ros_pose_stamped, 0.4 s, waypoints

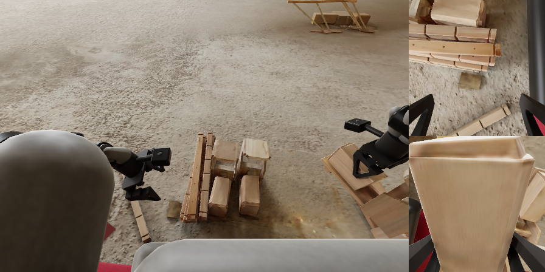R 378 -373 288, 2 2 -100, 38 -93 -1, 59. L 370 189 238, 2 -53 -85, -100 -1 -2, 89. Base. Camera 65 60 740, 70 0 -71, 0 -100 0
right_pose: {position: {x: 0.3784, y: -0.3735, z: 0.2885}, orientation: {x: -0.981, y: -0.192, z: -0.014, w: 0.007}}
right_gripper: {position: 0.0594}
left_pose: {position: {x: 0.3697, y: 0.1886, z: 0.2381}, orientation: {x: 0.681, y: -0.680, z: 0.201, w: 0.185}}
left_gripper: {position: 0.0891}
base: {forward: 0.0000, left: 0.0000, turn_left: 0.000}

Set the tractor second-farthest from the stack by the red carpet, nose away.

right_pose: {position: {x: 0.3754, y: -0.3996, z: 0.1389}, orientation: {x: -0.999, y: -0.049, z: -0.023, w: -0.005}}
right_gripper: {position: 0.0378}
left_pose: {position: {x: 0.3696, y: 0.1887, z: 0.2383}, orientation: {x: 0.680, y: -0.680, z: 0.201, w: 0.185}}
